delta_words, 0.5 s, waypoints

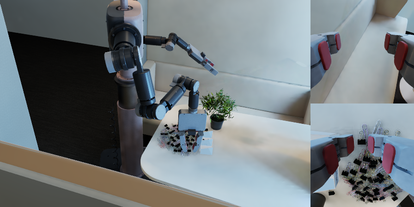R 193 1258 1383, 0 100 0, -100 0 4, 37. L 438 1175 2166, 76 65 6, 6 2 -100, 105. Base. Camera 1276, 0 56 83, 100 0 0

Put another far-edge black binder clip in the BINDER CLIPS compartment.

R down 9 tipaway 0 close 6 L right 0 close 1 B500500500
